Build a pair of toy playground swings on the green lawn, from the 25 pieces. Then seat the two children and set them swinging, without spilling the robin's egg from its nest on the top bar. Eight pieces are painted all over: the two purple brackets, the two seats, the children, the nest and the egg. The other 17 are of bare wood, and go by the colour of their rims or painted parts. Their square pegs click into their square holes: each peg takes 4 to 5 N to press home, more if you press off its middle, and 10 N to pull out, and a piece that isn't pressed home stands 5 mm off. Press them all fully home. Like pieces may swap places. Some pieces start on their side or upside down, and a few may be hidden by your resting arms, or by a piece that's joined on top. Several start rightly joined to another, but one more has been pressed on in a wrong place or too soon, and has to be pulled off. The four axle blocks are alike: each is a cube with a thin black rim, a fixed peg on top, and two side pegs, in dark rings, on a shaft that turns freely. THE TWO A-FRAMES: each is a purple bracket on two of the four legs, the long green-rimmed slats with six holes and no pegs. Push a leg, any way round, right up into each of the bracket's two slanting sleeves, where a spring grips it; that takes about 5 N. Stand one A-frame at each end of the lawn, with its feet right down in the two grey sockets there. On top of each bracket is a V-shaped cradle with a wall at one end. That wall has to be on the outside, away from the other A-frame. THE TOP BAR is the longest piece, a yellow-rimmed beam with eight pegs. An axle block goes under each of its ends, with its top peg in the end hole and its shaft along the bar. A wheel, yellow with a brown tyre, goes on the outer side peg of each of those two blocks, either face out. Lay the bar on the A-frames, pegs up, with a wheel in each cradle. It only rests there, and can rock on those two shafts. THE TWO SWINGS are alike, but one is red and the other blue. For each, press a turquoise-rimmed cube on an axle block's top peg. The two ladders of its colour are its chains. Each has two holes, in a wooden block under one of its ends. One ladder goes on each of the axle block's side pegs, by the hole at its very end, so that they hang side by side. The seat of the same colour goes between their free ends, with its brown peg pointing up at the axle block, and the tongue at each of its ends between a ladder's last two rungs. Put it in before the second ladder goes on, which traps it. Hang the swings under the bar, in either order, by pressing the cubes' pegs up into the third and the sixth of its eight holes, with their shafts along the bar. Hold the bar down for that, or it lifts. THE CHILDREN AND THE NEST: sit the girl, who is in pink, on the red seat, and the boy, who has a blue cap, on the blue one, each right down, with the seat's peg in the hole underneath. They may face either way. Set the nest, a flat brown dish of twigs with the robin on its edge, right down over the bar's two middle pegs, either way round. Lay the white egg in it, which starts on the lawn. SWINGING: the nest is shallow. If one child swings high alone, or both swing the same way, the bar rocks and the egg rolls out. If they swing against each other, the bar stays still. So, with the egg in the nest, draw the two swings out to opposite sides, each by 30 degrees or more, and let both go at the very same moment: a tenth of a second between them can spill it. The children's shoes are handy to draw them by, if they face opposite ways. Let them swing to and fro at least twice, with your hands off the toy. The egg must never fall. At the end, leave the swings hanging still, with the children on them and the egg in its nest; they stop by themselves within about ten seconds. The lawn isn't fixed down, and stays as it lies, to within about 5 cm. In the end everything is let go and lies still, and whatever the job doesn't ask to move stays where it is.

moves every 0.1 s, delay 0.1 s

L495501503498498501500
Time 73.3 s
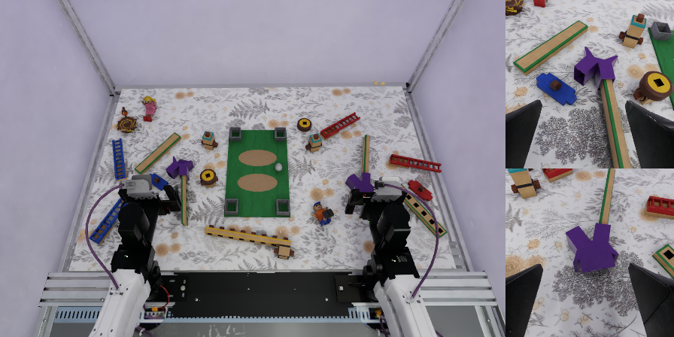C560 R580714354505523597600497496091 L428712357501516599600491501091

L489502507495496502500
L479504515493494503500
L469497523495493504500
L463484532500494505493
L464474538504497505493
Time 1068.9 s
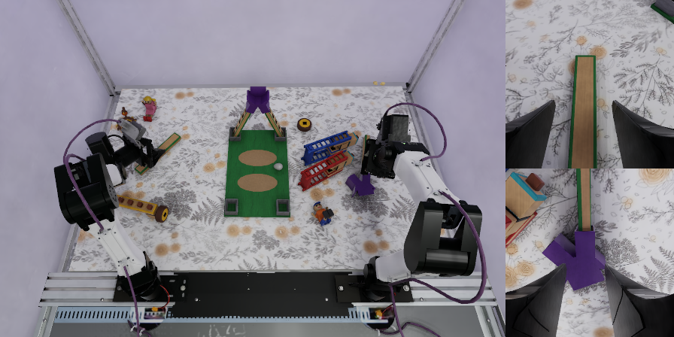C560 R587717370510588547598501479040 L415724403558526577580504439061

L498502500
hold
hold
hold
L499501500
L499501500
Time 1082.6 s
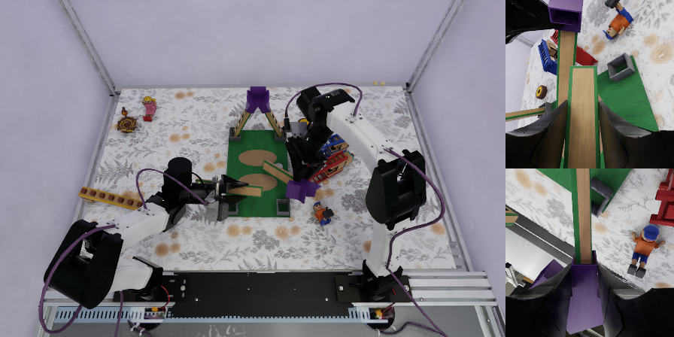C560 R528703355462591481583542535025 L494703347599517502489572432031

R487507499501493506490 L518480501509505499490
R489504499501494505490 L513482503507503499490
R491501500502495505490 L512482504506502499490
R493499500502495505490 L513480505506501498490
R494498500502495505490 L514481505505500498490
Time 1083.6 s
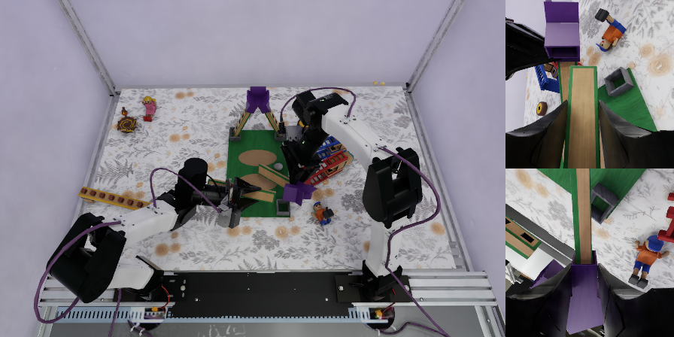C560 R526706355461590479582544537025 L500704345598521498483575436031

R494497500502496504490 L507476507505500495490
R494497500502496504490 L507476507505500495490
R495497500502496504490 L507475507505500495490
R495497500502496504490 L507476506504500495490
R495498500502497503490 L507476506504500496490
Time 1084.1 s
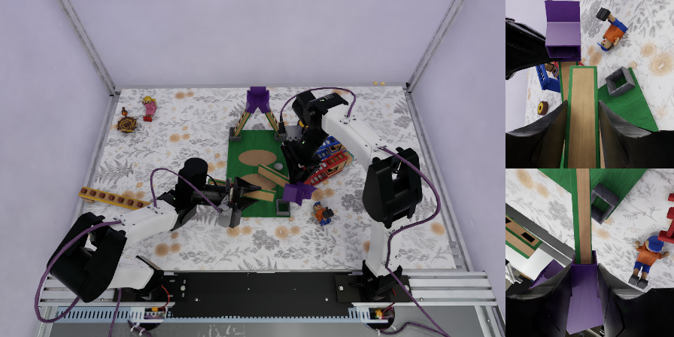C560 R526706355461590479581544538025 L500704345598521498483575436031

R495498500502497503490 L507476506504500495490
R496498500501497503490 L506476506504500495490
R496498499501497503490 L506476506504500495490
R496498499501497503490 L506476506504500496490
R497498499501497502490 L506476506504500496490
R497498499501497502490 L506476506504500496490
R497498499501498502490 L506476506504501495490
R497498499501498502490 L506476505504501495490
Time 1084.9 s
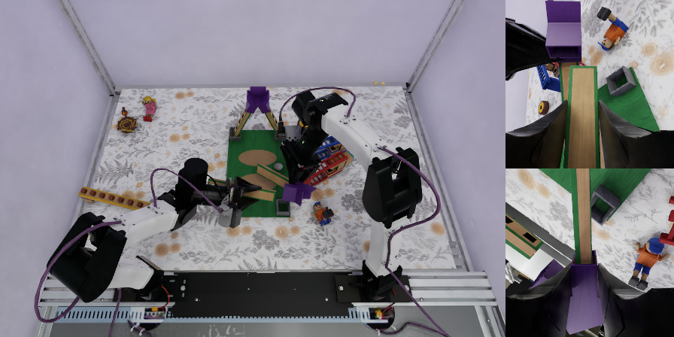C560 R525706355460589479581545539025 L501703345598520499484576437031

R497498499501498502490 L505479504503501496490
R497498499501498502490 L504482503502501496490
R497498499501498502490 L504483502502501497490
R497498499501498502490 L504483503502501497490
R498498500501498502490 L504483502502501497490
R498498500 L504483502502501497490
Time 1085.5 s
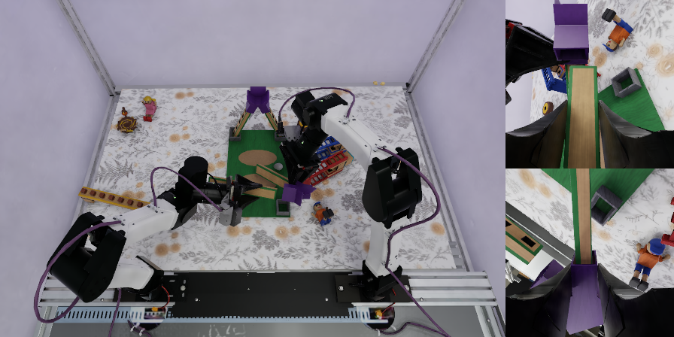C560 R525705355460589479580546540025 L501702346598520499484577438031

L504484502502501497490
L504484502502501497490
L504485502502501497490
L504484502502501497490
L504484502502501497490
L504484502502501497490
L504485502502501497490
L504484502502501497490
L503486501501501497490
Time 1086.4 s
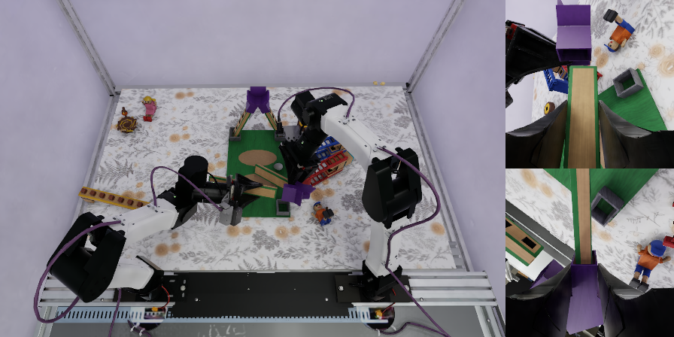C560 R524705355459589478579546540025 L501701347598519499485577438031

L502489500
L502489500
L502489500
L502489500
L502489500
L502489500
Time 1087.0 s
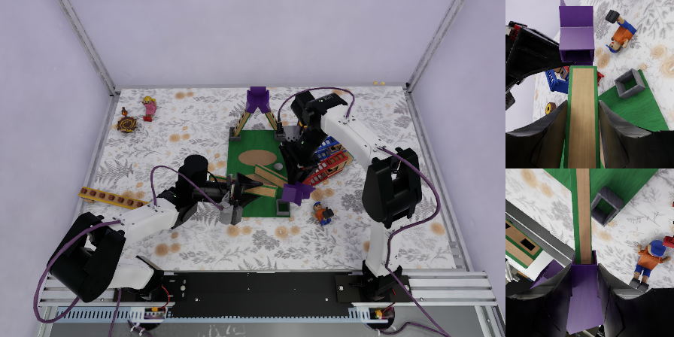C560 R524705355459589478579546540025 L501700347598519499485577438031

L502490500
L502491499
L501493499
L501494498
L501495499
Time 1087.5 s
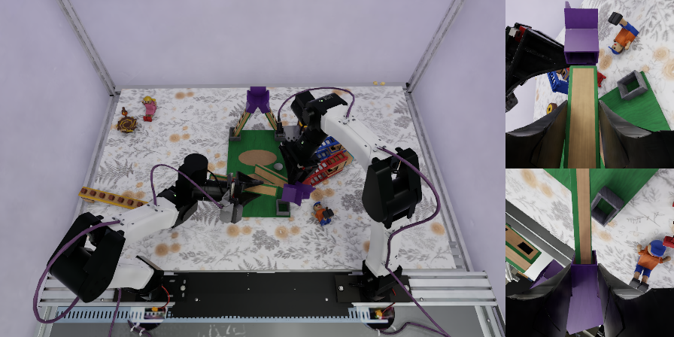C560 R524705355459589478579546540025 L502699347598518499486577438031

L501495499
L501495499
L501495499
L501495499
L502495498
L503496498
L504497498502500499490
L506498498
L507499499501499499490
L506500501
L505502503500496500490
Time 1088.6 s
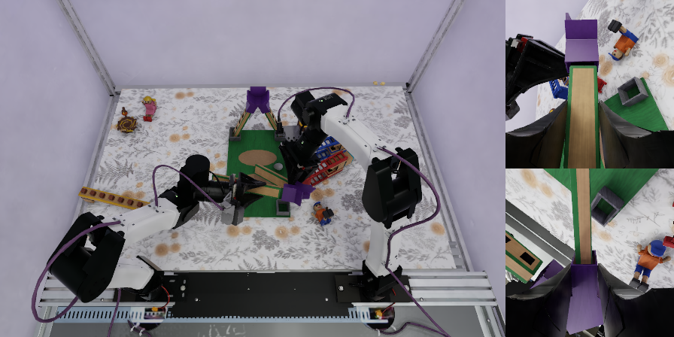C560 R524705355459589478579546540025 L504698345599516497485578439031

L504504504500496500490
L502505504499496501490
L500506505499496501490
L500506504499497501490
L500506504
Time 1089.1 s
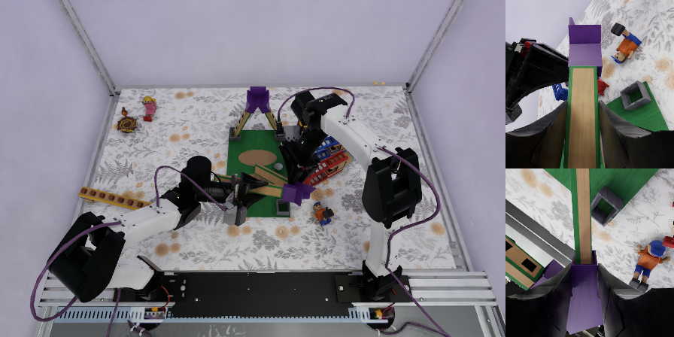C560 R524705355459589478579546541025 L505697345599516498487578439031

L500507504
L500507504
L500507504
L500507504
L500507504
L499506503
L499505502
L499505502
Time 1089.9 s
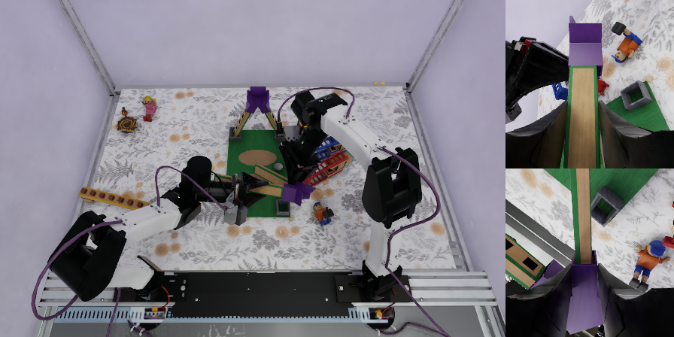C560 R524705355459589478579546541025 L505697345599516499487578439031

L499505502
L499505502
L499505502
L499505502
L499505501
L499505500
L499504499
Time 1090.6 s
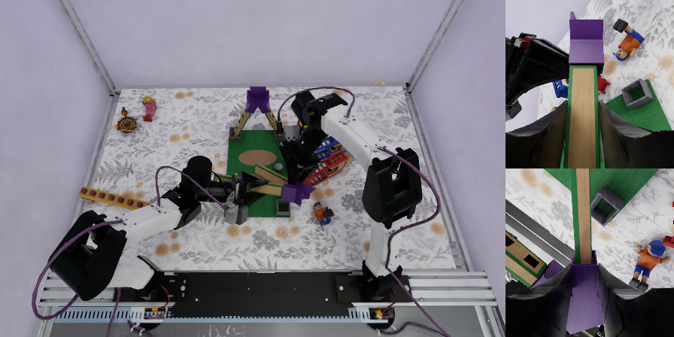C560 R524705355459589479579546541025 L505698346599516501488578438031

L499504499
L499504499
L499504499
L499504499
L499504498
L499503498
L499503498
L499503498
L499503498
L499503498
L499503498
L499503498
L499503499
L500502499
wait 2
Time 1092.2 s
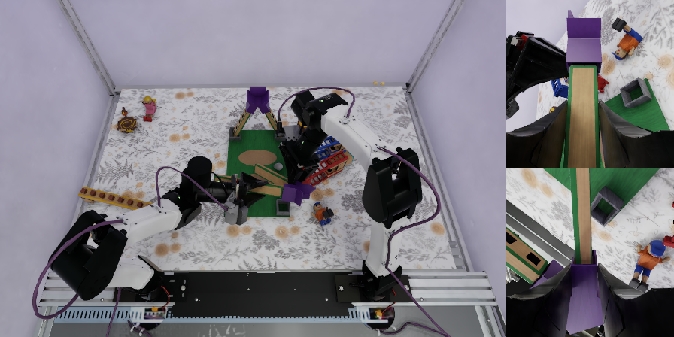C560 R524705355459589479579546541025 L505698346599516500487578438031

L502501499500499500490
L503501499501498501490
L505501499
L505500500
L503499501
L502499501
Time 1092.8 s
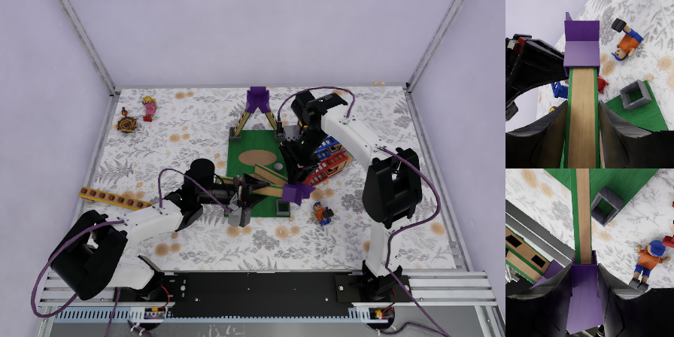C560 R524705355459589479579546541025 L506699346598517502488578439031

hold
hold
hold
hold
hold
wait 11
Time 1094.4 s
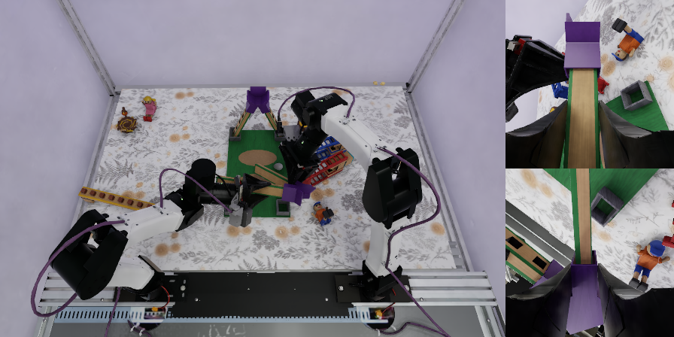C560 R524705355459589479579546541025 L507699346598517502488578439031

hold
R495499501500500502490 L514498495500502499490
R491498502501500504490 L528497490501503499490
R489497503501500505490 L531497489501503498490
R484495505501501507490 L523495488501504497490
R478493506502502510490 L514493486502506497490
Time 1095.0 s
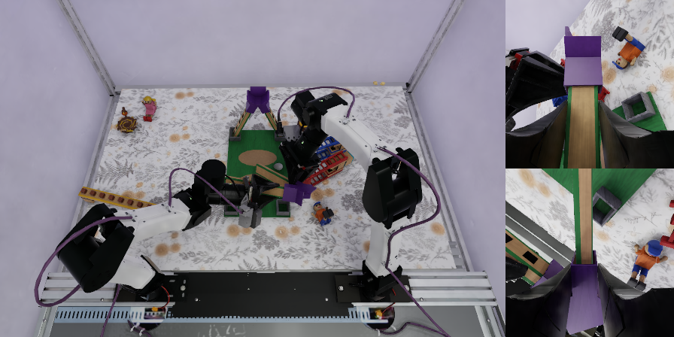C560 R525706355461590479579544543025 L513699345598518502487578439031

R473491507502503512490 L512490484502508496490
R470490509502503513490 L511489482502509496490
R470490509502503513490 L511489482502509496490
R471490509502503513490 L511490483502509496490
R471490509502503513490 L509490484502510495490
R471490509502503513490 L508490486502510494490
R471490509502503513490 L510490484502510496490
R470490509502503513490 L511488483503511498490
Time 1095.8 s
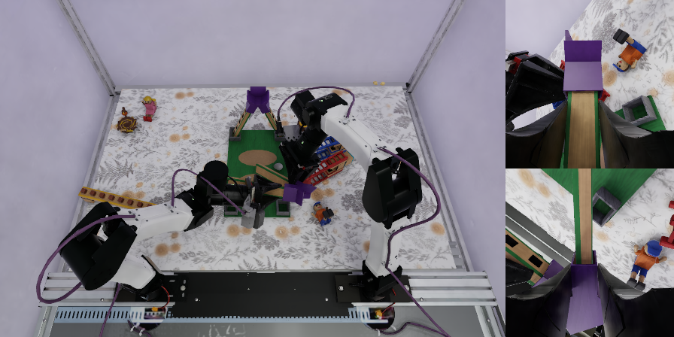C560 R525705355460589479579545542025 L514699345599517502487578439031

R470490508502503513490 L511488482503509498490
R470490508502503513490 L511488481503507498490
R469490508502503514490 L509489482503506495490
R469490508502503514490 L507490484502506493490
R477492506501503510490 L505493489502505495490
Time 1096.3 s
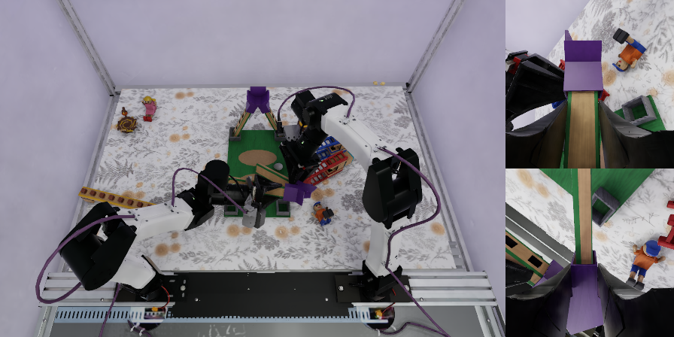C560 R525706355460590480579544543025 L514699345598518502487577438031

R484494505500503508490 L503495492502504496490
R488496503500503506490 L501496495502503498490
R488496503500502506490 L501496495502503498490
R492497502499502504490 L500498497502502498490
R495497501499502503490 L498499499502501499490
R497498500499502502490 L497500501502500499490
R500499499498502501490 L496501502501499500490
R502499498498501500490 L496502503
R499499498 L498501499
R496499497498501501490 L500501497502501499490
R497499497 L499501497
R497499498 L498501499
R497499497 L498501499
R497499497 L498501499
R497499497 L498501499
R497499498
R497499498 L498501499
R497499498 L499500499
R497499498 L499501498
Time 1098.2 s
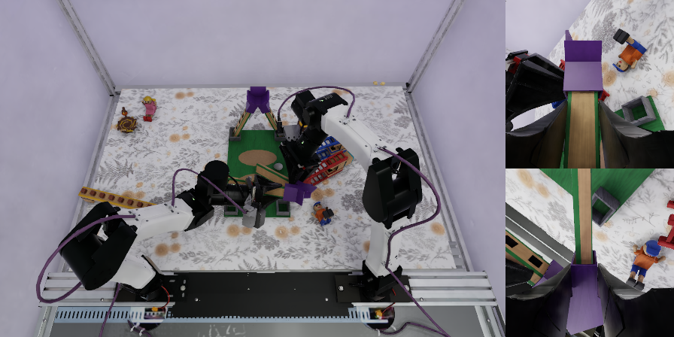C560 R525705355460589480579545542025 L514699345598517502488578438031

R497499498
R497499498
R497499498
R498499498
R498499498
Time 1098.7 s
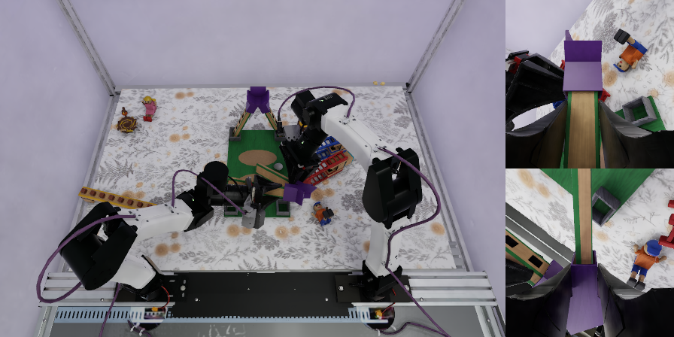C560 R525705355460589480579545542025 L514699345599517503488578438031

R498499498
R498499498
R498499498
R498499499
R498499499
R498499499 L500501499499501501523
R497499499 L500501499499500501523
R497499499 L500501499499500501522
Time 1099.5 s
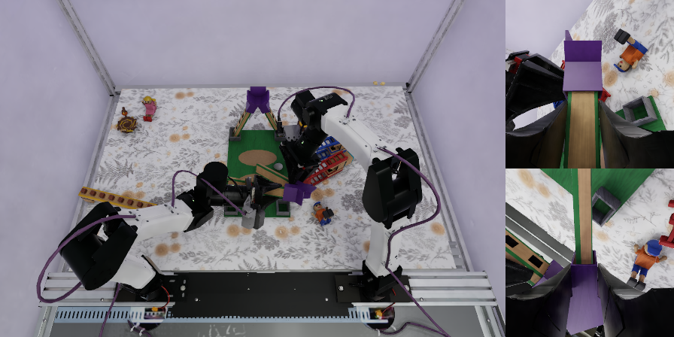C560 R524705354458588479579547540025 L514699345599517503488579439051

R502502501
R505503502
R506503502502498499490
R506504502502497499490 L491500501
R506504502502497499490 L484499502
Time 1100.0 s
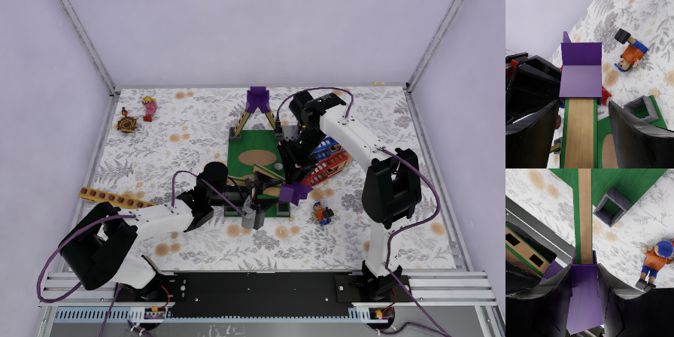C560 R522704354458588478579548539025 L514699344599517502488579440053

R506504502502497498490 L472496501
R507504502502497498490 L462495501
R508505503503497497490 L458494499
R509505504503497497490 L458495496
R509505504503497497490 L460497493498503501500
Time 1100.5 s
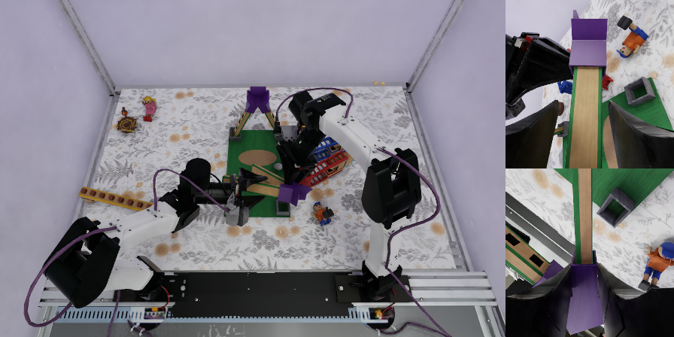C560 R522704354456587477578549539025 L501695346599516506491579440053

R510505504503498497490 L460499492498504502500
R509505504503498497490 L460502491493501503500
R509505504503497497490 L459505492488498503500
R510505504505494495490 L463510492481495503500
R510505504507491493490 L466515494477492504500
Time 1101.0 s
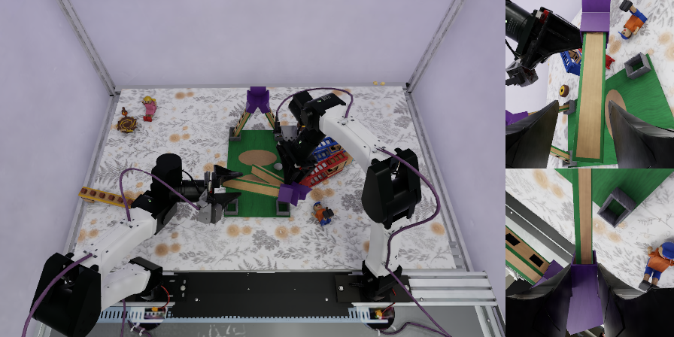C560 R521704354456587477578549539025 L485692347598518511493577437053

R508505504511485490490 L470520495474491504500
R510506504515480486490 L472521497472489504500
R511507504517477483490 L475520499472488503500
R514508505517476481490 L477518500472487502500
R515507507518476480490 L478516502474486502500
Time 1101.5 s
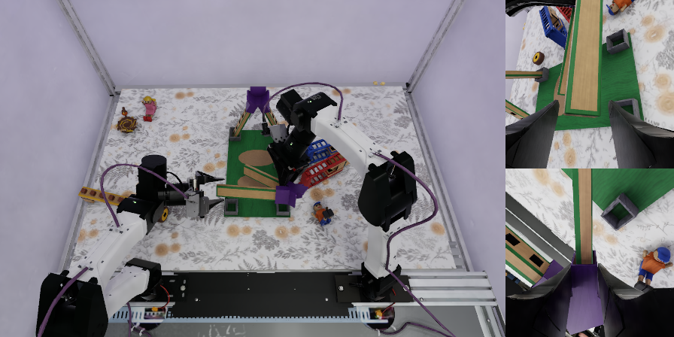C560 R517701352464592482571540558025 L474701346595527518500556417053

R516507508518476479490 L477515505474485502500
R515507509518476479490 L477515507475484503500
R514506510518476479490 L477515509475484503500
R514504512519476479490 L478515508475483503500
R513503513519476478490 L478514508475483503500
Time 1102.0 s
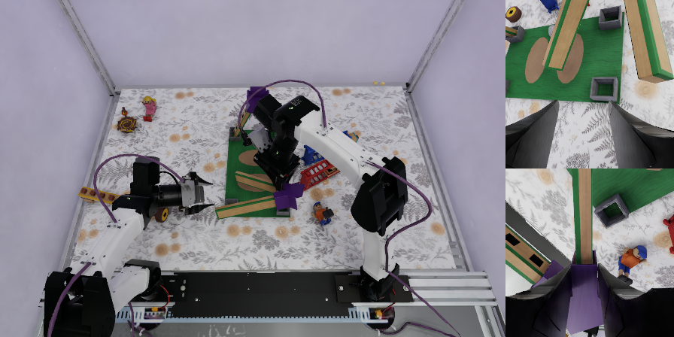C560 R514699349480598490557520580025 L466708347590536525514532406053

R513501514519476478490 L479512507475483504500
R512500515520476478490 L480509507475483504500
R512498516520476478490 L486505505478485503500
R512497517521476478490 L490503503481487502500
R510495518521476478490 L494500502487490501500
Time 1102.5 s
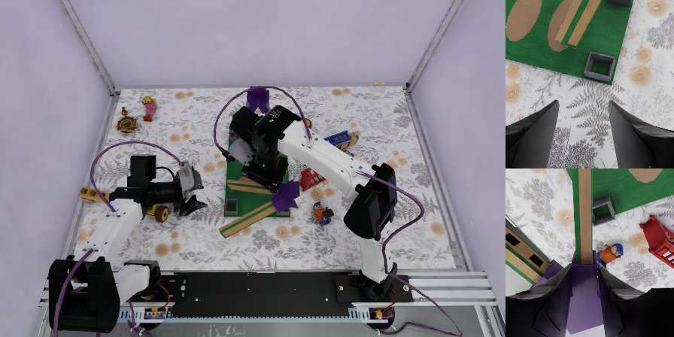C560 R510696347493600503535499594025 L461713348583547529528509404053

R509494519522476478490 L496498503491493501500
R508492520522476478490 L497496504495495500500
R508491521523476478490 L498494504497497500500
R507490522523476478490 L499493505498498500500
R506489523524476477490 L499493505
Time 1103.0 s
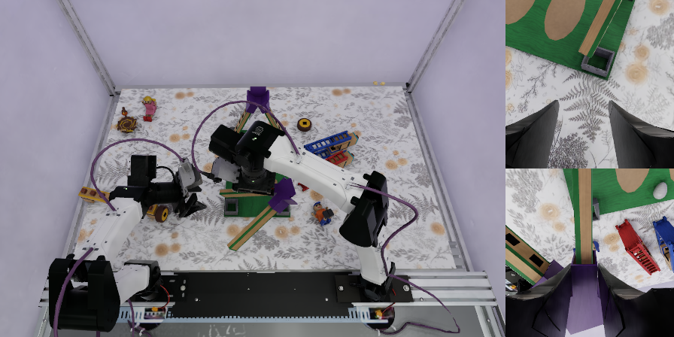C560 R506693345502598520508480598025 L460714348581550529532503405053

R505487523524476478490 L499493505
R504485524525476478490 L499494505
R503484525525476478490 L499493505
R502484526526476478490 L499493505
R501484526527476478490 L499493505
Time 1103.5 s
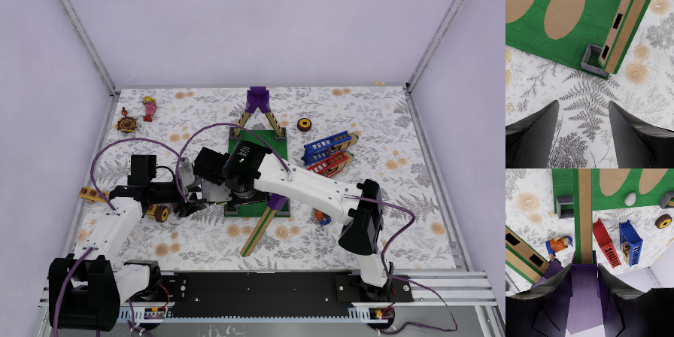C560 R502690343507593536479466591025 L460714348581551529532502405053

R501484525528476479490 L499493505
R500482525528476479490 L499493505
R499477525529476481490 L499493505
R498471525530476483490 L499493505
R499469524530476484490 L500493505
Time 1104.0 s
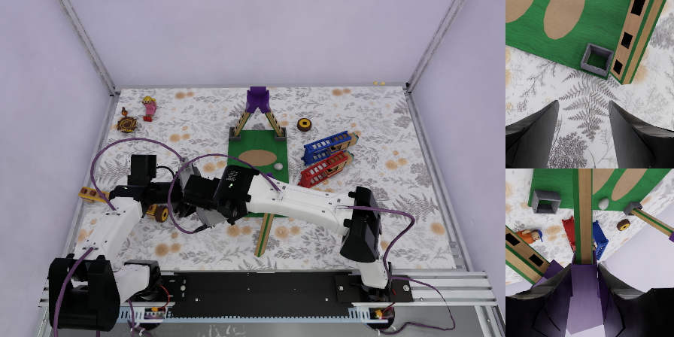C560 R498691343508585552449458575025 L460714348581551529532502405053

R498469524531477484490 L500493505
R497470524531477484490 L499494505
R496472524532477484490 L499496504
R495472523532477484490 L500496503
R495472522532478485490 L500496503
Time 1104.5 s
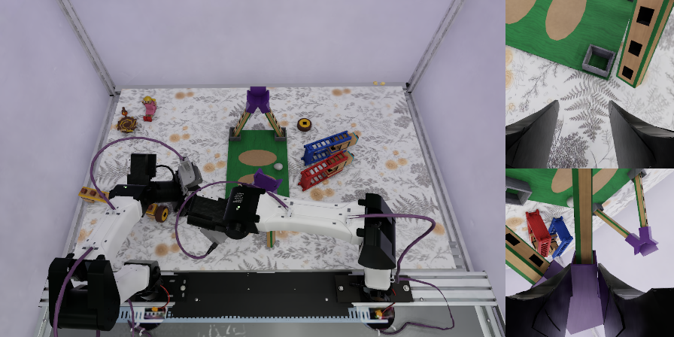C560 R495690342498575566425455549025 L460713348581551529533503406053

R495472521533478485490 L500495503
R496475520533479486490 L500495503
R497477520533481486490 L500496503
R498479519531485489490 L500495503
R499479519529489491490 L500495503
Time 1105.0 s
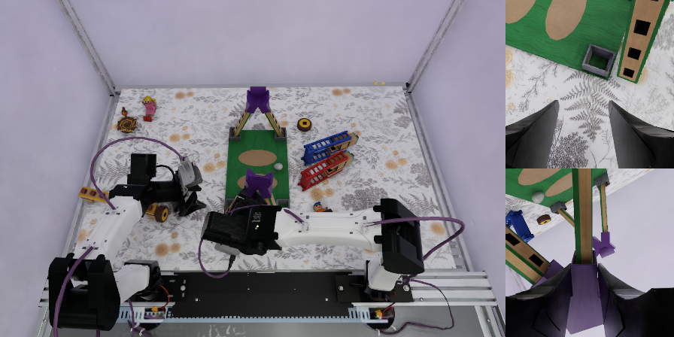C560 R492692343483564575410458515025 L460713348581551529533502406053

R501479518526493493490 L500495503
R503477517523497495490 L500495503
R506478516521501496490 L500495503
R509480516519504497490 L500496503
R512483515518506497490 L499498502
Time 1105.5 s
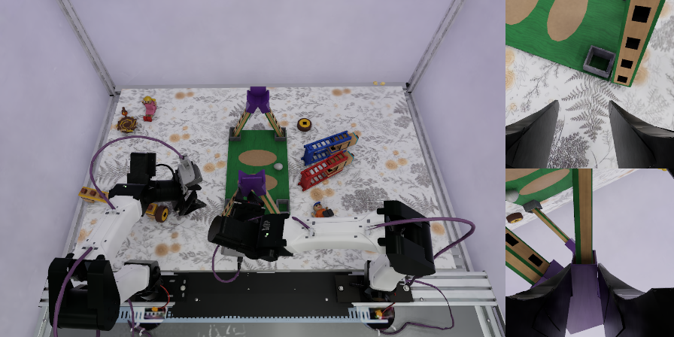C560 R489694343475559577408460501025 L460712349581550530533503406053

R514484516518507497490
R514483517518508497490
R515481517518508497490
R515480517517508497490
R515480517517508497490
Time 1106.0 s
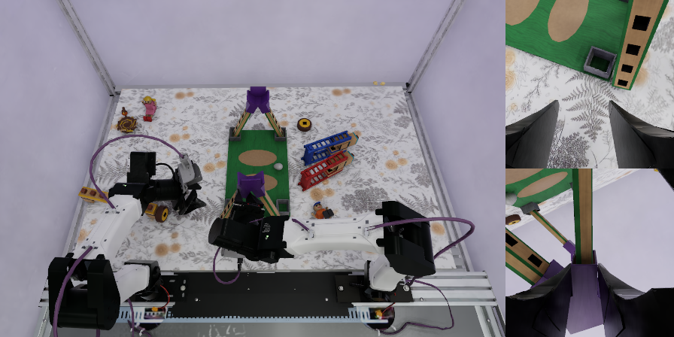C560 R488695343474558577408460500025 L460712349581551530534502406053

R515480517517508497490
R515480517517508497490
R515480517517508497490
R515480517517508497490
R515480517517508497490
R514479516517508497490
R514479516516508497490
R514478515515509497490
R514478515514509497490
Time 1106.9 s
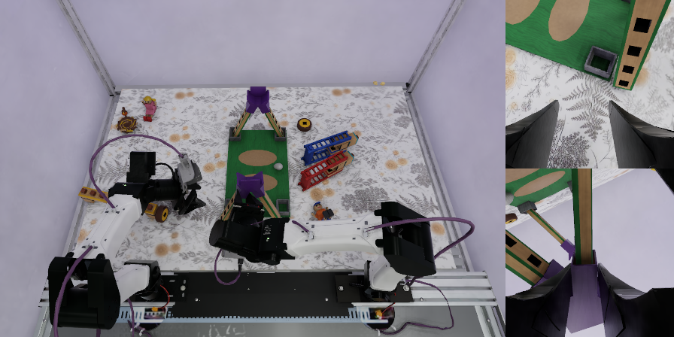C560 R488695343473556578408460497026 L460712349581551530534502406053

R515478515514509497490
R514478515514509498490
R514478514514509497490
R514478514514509497490
R515478515514509497490
R514478514514509498490
R514478515514509497490
R515478514514509497490
R514478514514509498490
R515478515514509497490
R514478514514509497490
R514478514514509497490
R514478514514509497490
R515478515514509497490
R515478515514509497490
R510484505510506498490
R506489496506503499490
R504492490503502500490
R503495487500501500490
R504495490
R505494494501503501490
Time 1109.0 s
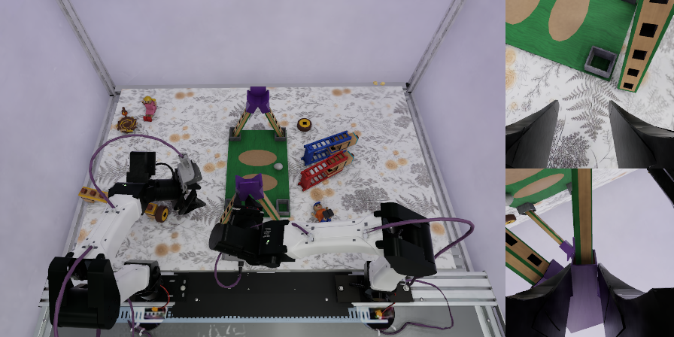C560 R487696340472557577408461496026 L460712349581551530534502406053

R505486498502503501490
R505479499502503501490
R506472497506505501490
R507465494509506502490
R509466492512507502490
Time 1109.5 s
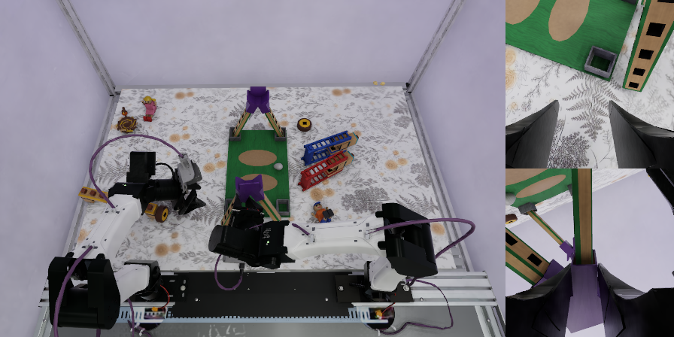C560 R487694339472558577408462495026 L460712349581551530534502406053

R512468493515508501490
R514470496517510501490
R515469497518511501490
R514473499515510501490
R512477501512508501490
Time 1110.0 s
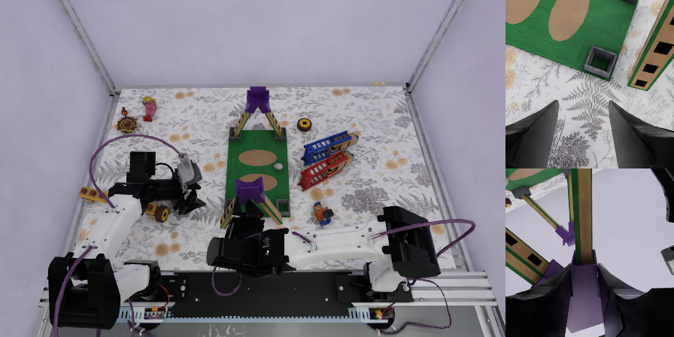C560 R488689335474549583408462494026 L460712349581551530534502406053

R512481510510507501490
R512483517509507501490
R513485522508507501490
R515486525508506500490
R515489524507505500490
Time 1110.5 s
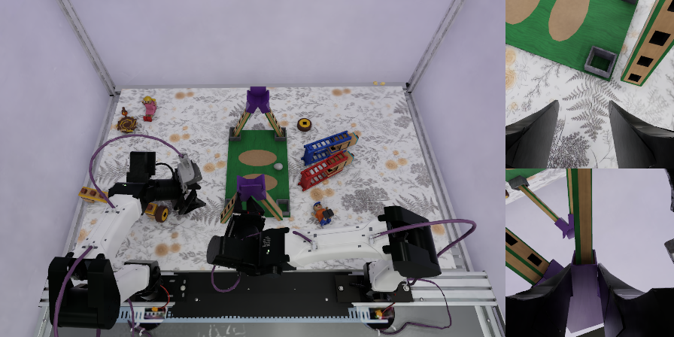C560 R490687339476546585408461495026 L460712349581551530534502406053

R512490520506504500490
R509490516505503500490
R506492511504503500490
R506493509504503500490
R507494509504503500490
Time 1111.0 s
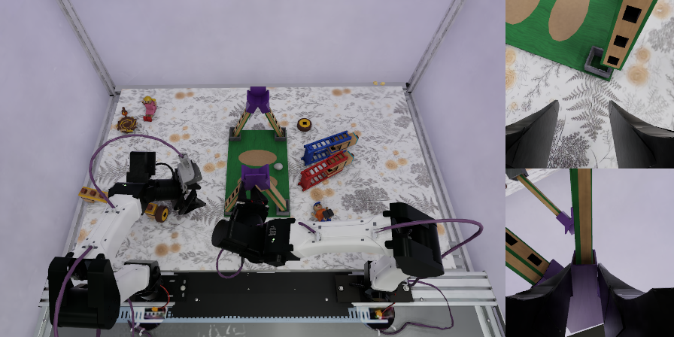C560 R491686345477544587408462495026 L460712349581551530534502406053

R508495511503503500490
R509496512503503500490
R509494510503503500490
R507493507503503501490
R506493504503502501490
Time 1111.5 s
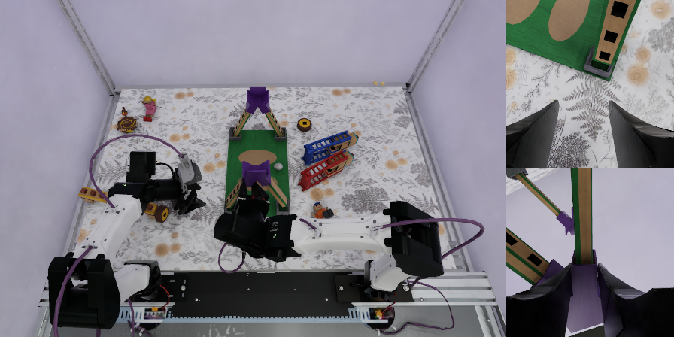C560 R492687348478544587408462495026 L460712349581551530534502406053

R506494503503503501490
R507494503503503500490
R507494503503503500490
R507494503503503500490
R507494503503504501490
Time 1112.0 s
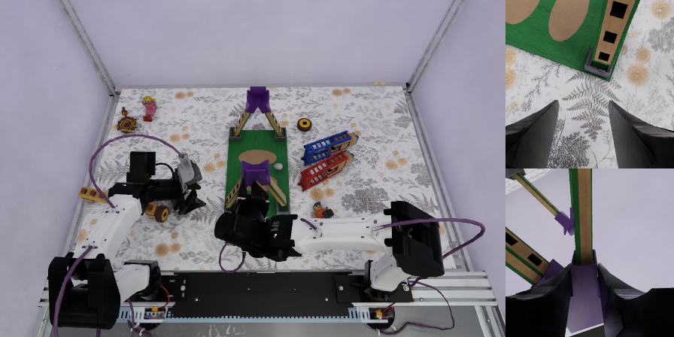C560 R492687348477544587408462494025 L460712349581551530534502406053

R508494503503504501490
R508494503503504501490
R508494503503504501490
R508494503503504501490
R508494503503504501490
R507494503503504501490
R507494503503504500490
R507494503503504500490
R507494503503504500490
R507494503503504500490
R507494503503504500490
R507494503502504500490
R506495502502503500490
R505496501
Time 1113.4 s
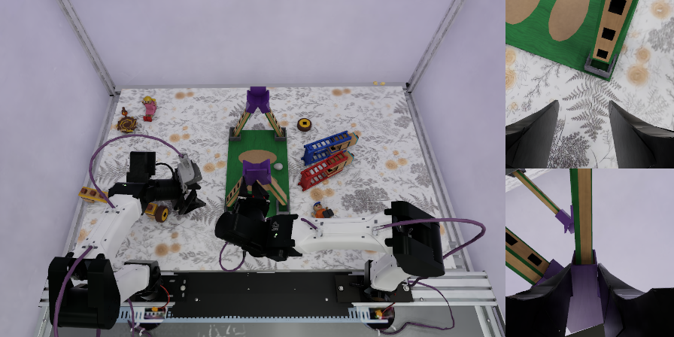C560 R493686348478543588407462495025 L460712349581551530534502406053

R504496501
R503497501
R503498501
R503498500
R503498500
R502499499
R500501498
R500503498
R500505497500501500490
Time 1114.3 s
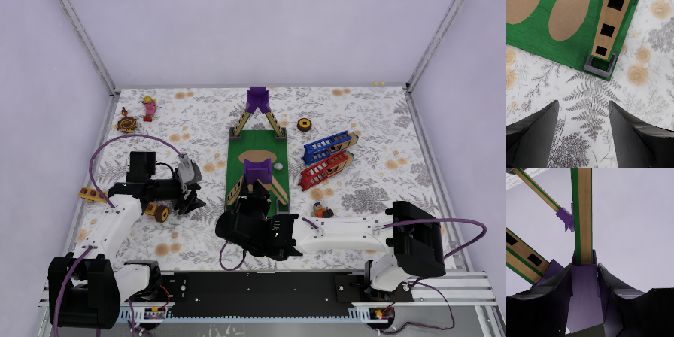C560 R493685348478542588408462496025 L460712349581551530534502406053

R499508497
R499510498499502500490
R499512498
R499514498498502499490
R498515497
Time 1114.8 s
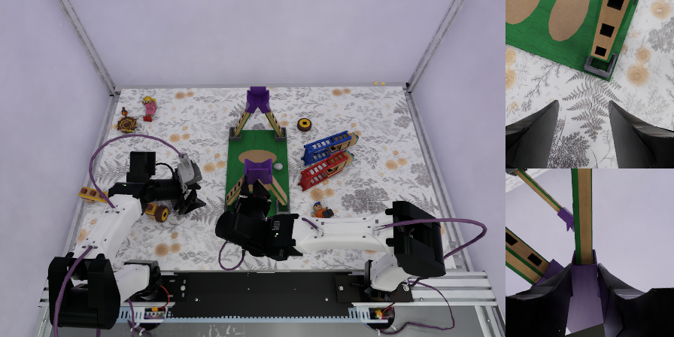C560 R493685348478542588409460497025 L460712349581551530534502406053

R498516498498501497490
R498515498499501497490
R498513498499501497490
R498512497499500497490
R498511498499500497490
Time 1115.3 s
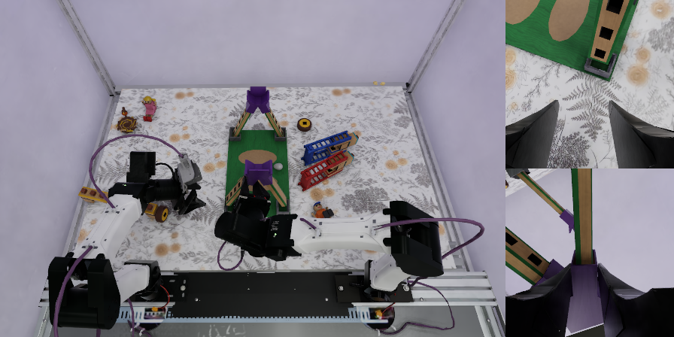C560 R493687348479543588409459498025 L460712349581551530534502406053

R498511498499500497490
R498511498499500497490
R498511497499500497490
R498511498499500497490
R498511498499500497490
R498511498499500497490
R498511497499500497490
R498511497499500497490
R499510498499500497490
R499508498
R499508498
R499508498
R499508498
R499508498
R499508498
R499507498
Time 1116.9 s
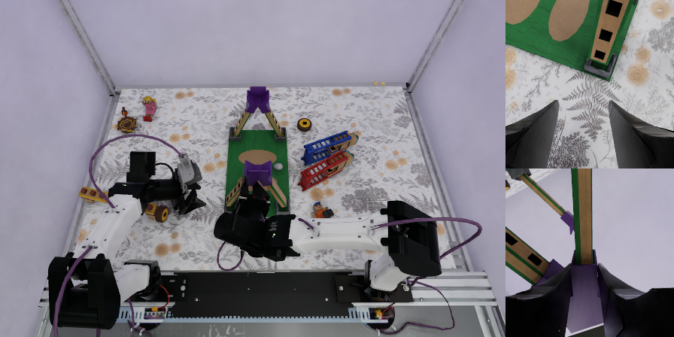C560 R493688348480543588408460499025 L460712349581551530534502406053

R500504498
R500502498
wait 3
R499503498
R498506498
R499509498
